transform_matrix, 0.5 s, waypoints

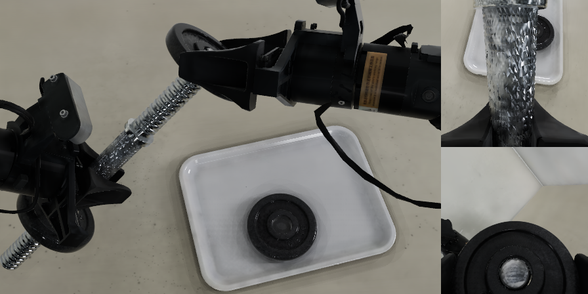R 330 -4 297, 35 92 -17, 65 -37 -66, 95. L 275 112 158, 9 -67 -73, -95 -28 14, 21. Camera 9 15 707, 48 -4 -87, -7 -100 0
right matrix: 0.675 0.650 0.349 0.330 -0.121 -0.368 0.922 -0.004 0.728 -0.665 -0.170 0.297; gripper: 0.095
left matrix: 0.298 -0.950 0.095 0.275 -0.684 -0.282 -0.673 0.112 0.666 0.136 -0.733 0.158; gripper: 0.021

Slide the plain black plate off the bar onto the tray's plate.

right matrix: 0.649 0.665 0.370 0.334 -0.162 -0.355 0.921 -0.010 0.743 -0.657 -0.123 0.317; gripper: 0.080
left matrix: 0.293 -0.952 0.091 0.273 -0.694 -0.278 -0.664 0.116 0.657 0.131 -0.742 0.157; gripper: 0.000
